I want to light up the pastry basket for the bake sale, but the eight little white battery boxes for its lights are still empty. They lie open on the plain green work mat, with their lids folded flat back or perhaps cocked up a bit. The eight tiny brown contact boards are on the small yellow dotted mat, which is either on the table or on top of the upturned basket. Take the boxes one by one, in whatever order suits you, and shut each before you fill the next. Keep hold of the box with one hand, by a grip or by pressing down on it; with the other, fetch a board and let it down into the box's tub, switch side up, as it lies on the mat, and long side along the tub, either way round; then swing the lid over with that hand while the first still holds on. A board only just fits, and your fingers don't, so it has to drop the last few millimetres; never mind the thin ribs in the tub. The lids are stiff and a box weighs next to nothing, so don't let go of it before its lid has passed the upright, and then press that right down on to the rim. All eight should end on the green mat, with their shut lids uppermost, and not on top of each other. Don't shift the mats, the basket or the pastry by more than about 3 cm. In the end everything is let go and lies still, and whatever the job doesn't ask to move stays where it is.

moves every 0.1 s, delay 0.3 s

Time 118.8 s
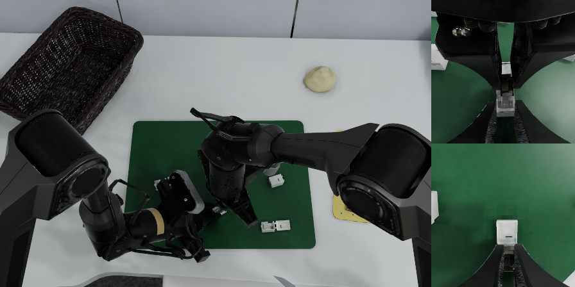C560 R503712337499600498554499416009 L497714334571558541550499414015

R495500500
R496499500
R496498501
R497498501
R497498501
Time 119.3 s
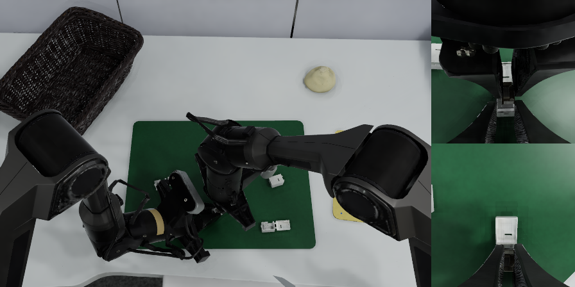C560 R502714336500600498555499416009 L497714334571558541550499414015

R498498501
R498498500
hold
hold
hold
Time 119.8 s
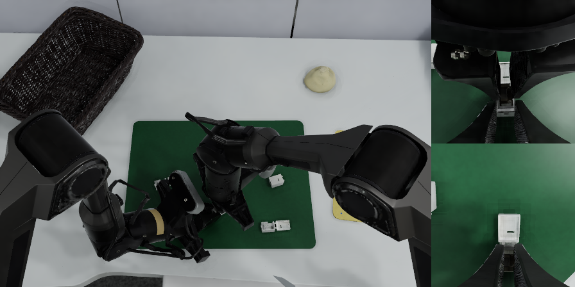C560 R501713336499600498555499417010 L497714334571558541550499414015

hold
R501500500500500500518
R501500500500500500518
R507503504500500500511
R513506508
R516507510
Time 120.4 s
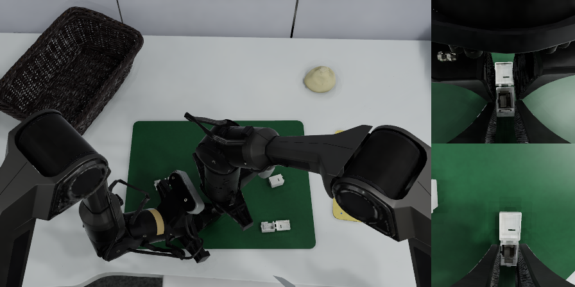C560 R501713336499600499555499416021 L497714334571558541550499414015

R517507511501501501500
R513505509
R509503507
R505500505
R503499503
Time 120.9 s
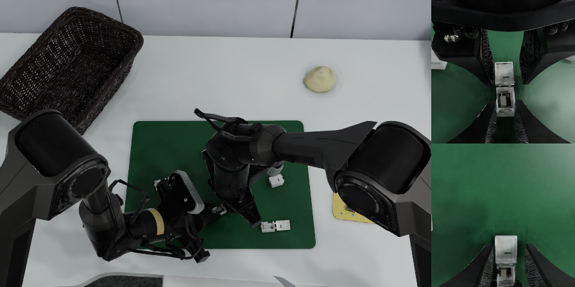C560 R505716338500600498554498416027 L497714334571558541550499414015

R502498502501499501487
R501498503501499501487
R501492503501499501494
R502488501
R501484500
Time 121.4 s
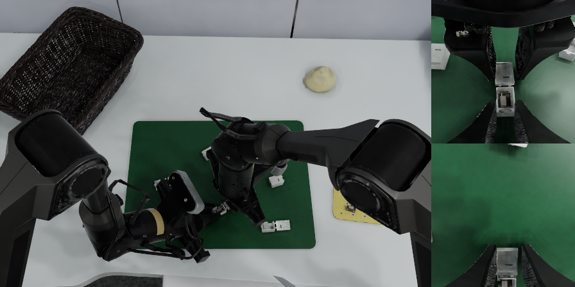C560 R507716339499600498553499415018 L497714334571558541550499414015

R500482499
R498482498 L499502500
R496483497 L499503499
R492484495 L498504499
R490486493 L498504499
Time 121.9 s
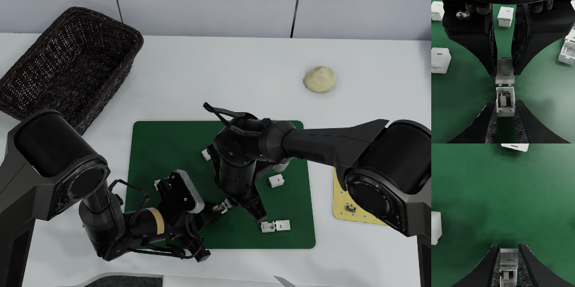C560 R507713339498600499554500416015 L497713334571556541551499414015

R492489494 L498504499
R495492496 L499503499
R501497501500500500512 L499503499
R504501503500500500512 L499502499
R506504505500501500506
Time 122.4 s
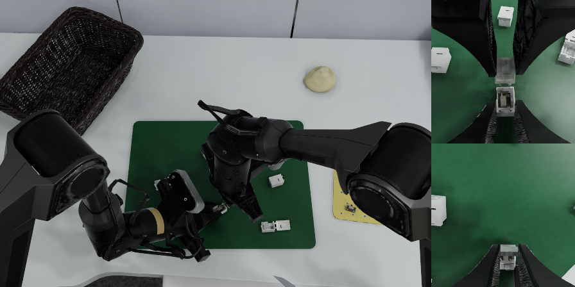C560 R505709338499600499555500416015 L497713334571557541550499414015

R507505505
R507506505
R505506503
R505506503
R505507503
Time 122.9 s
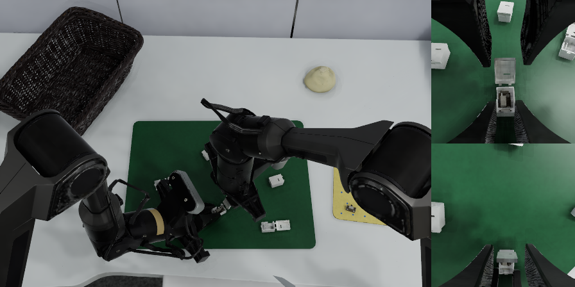C560 R506710338499600499554499416026 L497714334570558541550499414015

R506507504
R504506503
R502505501
R501504500
R501504500
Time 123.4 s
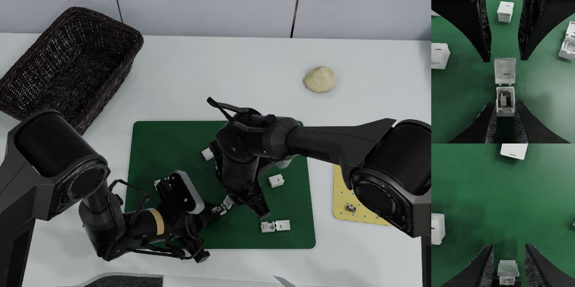C560 R508711340498600499554500416026 L497714334570558541550499414015

R501504500
R501504499
R501504500
R501503500
R501502500
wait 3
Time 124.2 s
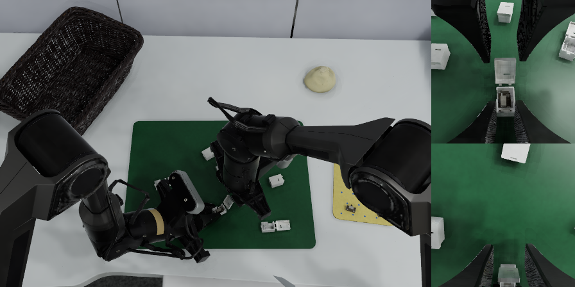C560 R508712340499600499554500416026 L497714334571558541550499414015

R500501500500500500480
R500501500500500500480
R495500497500500500491
R490499494500501499500
R486497492
R482495491
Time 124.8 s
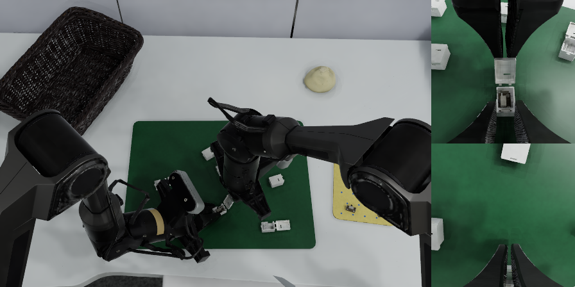C560 R509712340499600499554500416004 L497714334571558541550499414015

R482495490
R483497490
R488498493
R492501496
R494504497
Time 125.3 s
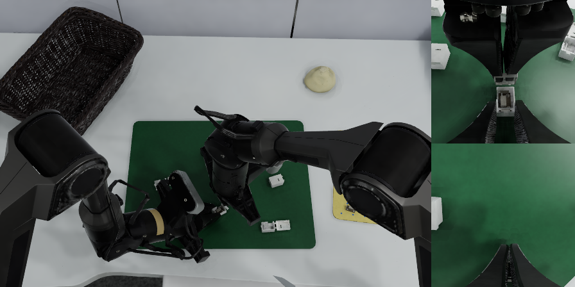C560 R503712337499600499554500416002 L497714334571558541550499414015

R495503497
R495502498
R496502498
R496502498
R496502498
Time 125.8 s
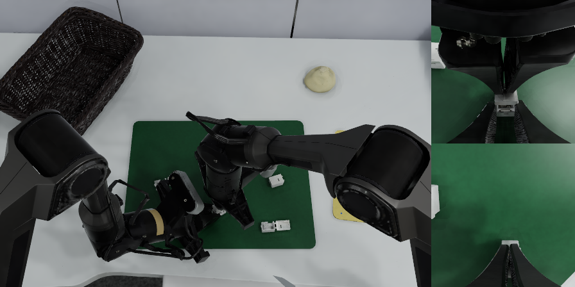C560 R502713336499600499553500415002 L497714334571558541551499414015

R496502498
R496504498 L501500501501500500515
R497506497 L501500501501500500515
R497507497 L499498499501500500509
R498506498 L496497498
R499506499 L494496496
R499505499 L494495496
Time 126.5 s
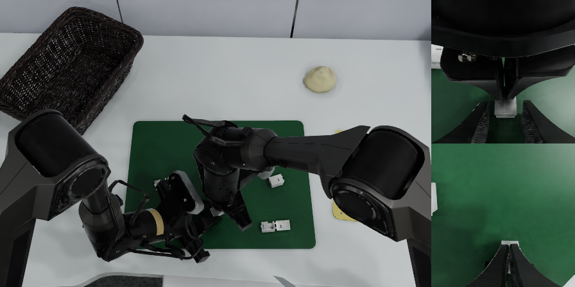C560 R501714336500600499553499415002 L497714334571558541551499414029

R499505499 L495495498
R499505499 L497495500
R499505499 L499496501
R499505499 L499497500
R499505499 L499497500
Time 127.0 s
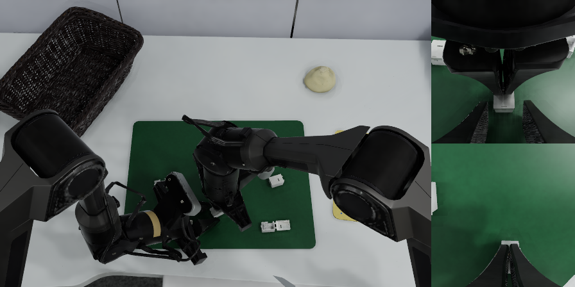C560 R501714336500600499553500415002 L495714333570558541551499414029

R499505499 L499497500
R499505499 L499498500
R499505499
R499505499
R499505499
R499505499
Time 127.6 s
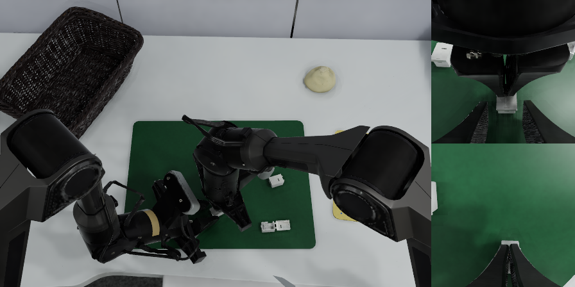C560 R501714336500600500553500415002 L495713333570557542551500414029

R499505499
R499505499
R499499499 L500498499
R500492499 L500495499500502499500
R502488500 L501493498500503499500
R504484501 L502492496499504499500
R517484502 L504492495499505499500
R530483503499502499500 L506492494499506499500
R541485503499504499521 L508494494498506499500
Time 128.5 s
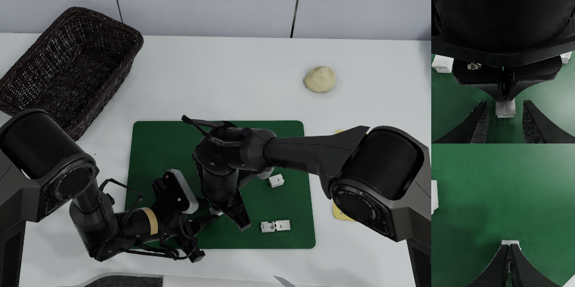C560 R501714336500600500553500415002 L495710333572556541549500413029

R545488503499506500521 L510495494498506500500
R545489502499506501511 L512495495498506499500
R544490503500506501500 L515495498499506499500
R543490503500506502500 L517495498500506499500
R543491502501506502500 L517496498500507499500
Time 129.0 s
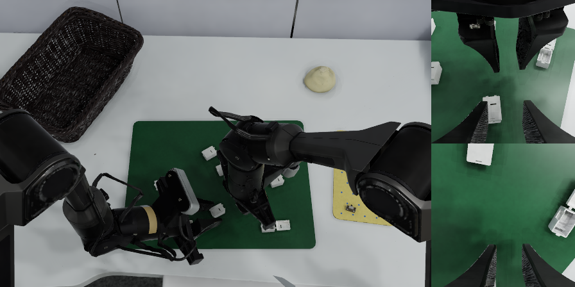C560 R512711335502600497550496414022 L497707330576555535542499409029

R543492502501506502500 L518496498500507499500
R543492502501506502500 L518497498500507499500
R543492502502506502500 L518498498499507500500
R543493501502505502500 L518499498499507500500
R543494501502505502500 L518501497499507501500
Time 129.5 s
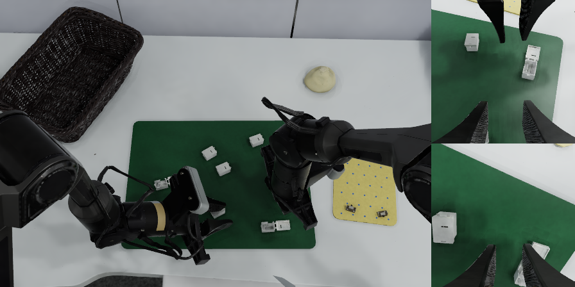C560 R532710335502600496542495409022 L503706329580554527533498406029

R543494501502506502500 L518503497500507501500
R544494501503506502500 L517505497500507502500
R544495501503506502500 L517507497499507502500
R543496501503506502500 L516508497499507502500
R542496501504505501500 L515510498499506503500
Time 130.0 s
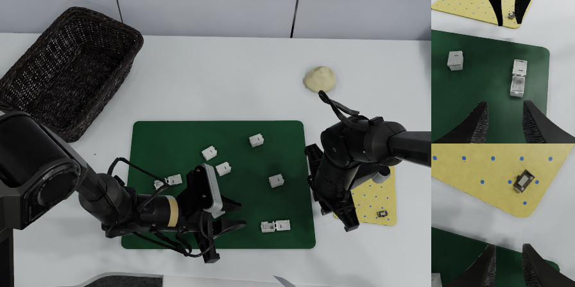C560 R548710335501600496535496406022 L508704328582553520524498403029

R528495501503503501500 L511509499499504503500
R525496501503503501500 L509509499499504503500
R524496501503503501500 L508508499499503502500
R524497501503503500500 L508508500499503502500
R519496500503503500500 L507507500499502502500
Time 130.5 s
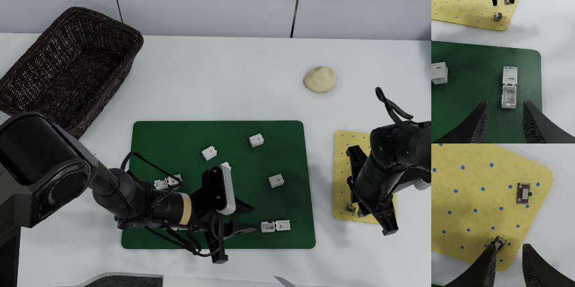C560 R566711334500600497526497404022 L514706327583555512515500401029

R516496501502502500500 L506507500499502502500
R514496501 L505507500
R513497501 L504507500
R511497500 L504507500499501502500
R511498499501501500500 L505506501
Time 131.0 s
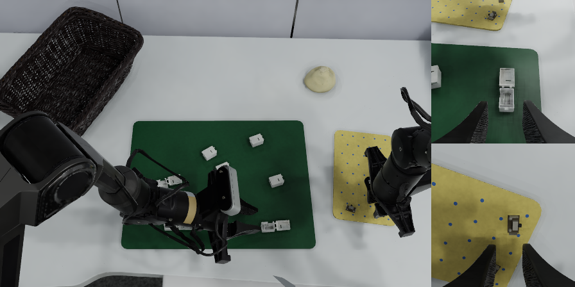C560 R572711334500600498523498403022 L515707327583555509511500401029

R511498499 L505506501
R510498499 L504507500
R507498499 L504506500
R504498499 L503505501
R503498499 L503504501
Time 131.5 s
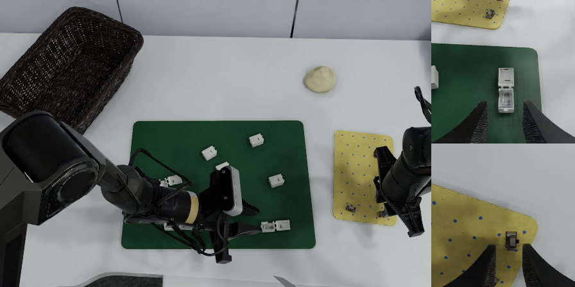C560 R577712334500600499522499402022 L516708327582556508509500400029

R502498498 L503504501
R502498498 L503504501
R502498498 L503503501
R502498499 L502502501
R501498500
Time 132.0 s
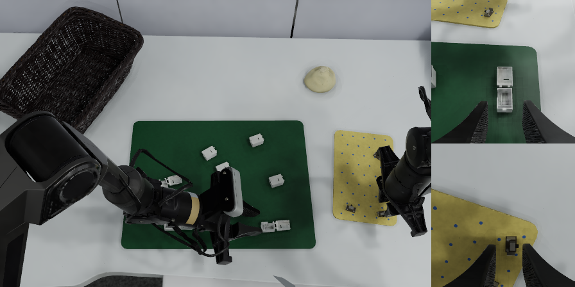C560 R578712334500600499522499402022 L516708326582557507509500400029

R500498500
R500498500
hold
hold
hold
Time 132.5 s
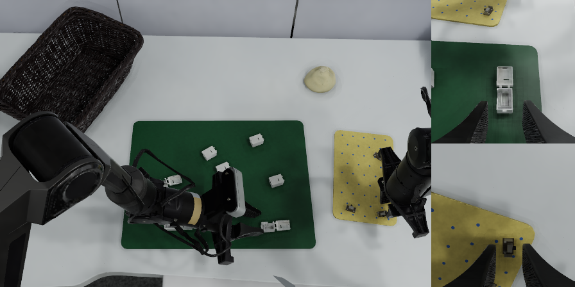C560 R578712334500600499522499402022 L517709327582557507509499400029

hold
R500506500 L502505501
R500512500 L505511501
R500514501 L506512501
R500516500 L507510501
R500513499 L506505501
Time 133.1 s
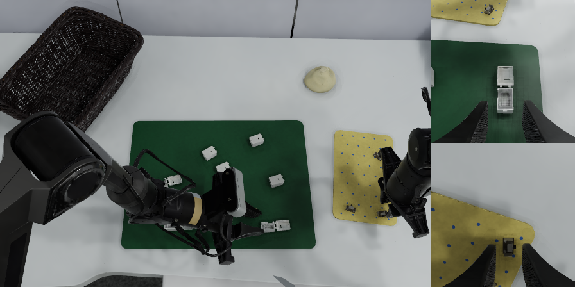C560 R578712334500600499522499402022 L517710327582557507509499400029

R500511499 L505502500
R500507499 L504500500
R501505499 L503498500
R501504498 L502497500
R501504498 L502497500
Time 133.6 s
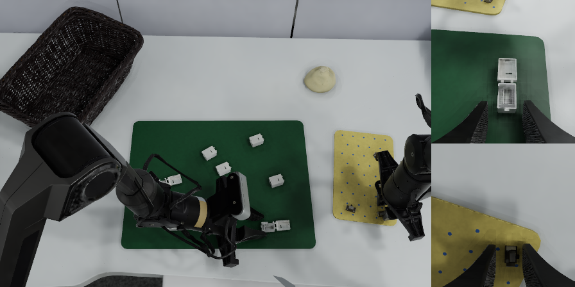C560 R578716334499600500522501402022 L519715327581559507510498401029

R500504498 L502497499
R500503499 L502497500
R501502499499501500485 L501498500
R500501499500500500485 L501499500
R500496500500500500494
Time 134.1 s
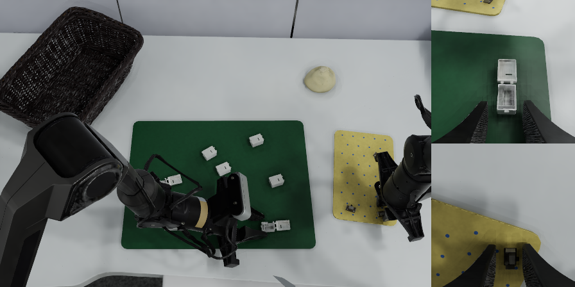C560 R578717334499600500522500402022 L519715327581558507510498401029

R500491500
R489487499501499500500 L500500500499500501482
R478484499503498500500 L500500500499500500482
R467484499503497501500 L500499500499494500490
R462486497501496501500 L499497498499488501500
